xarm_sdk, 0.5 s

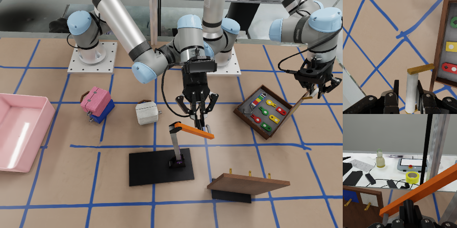R 608 134 339, 90 9 -43, 10 -100 0, 16. L 445 631 267, 27 43 -86, -67 -56 -49, 25. Camera 866 12 838, -50 7 -86, 3 100 6
right.set_servo_cartesian([608.5, 134.2, 338.8, -179.9, -64.7, 5.4])
right.set_gripper_position(158)
left.set_servo_cartesian([444.8, 630.5, 266.5, -150.5, 7.9, -45.4])
left.set_gripper_position(236)

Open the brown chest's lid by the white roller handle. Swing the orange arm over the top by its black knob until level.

right.set_servo_cartesian([607.0, 137.7, 458.4, -179.6, -64.8, 5.1])
right.set_gripper_position(0)
left.set_servo_cartesian([504.2, 684.0, 258.9, -154.4, 1.1, -49.2])
left.set_gripper_position(233)
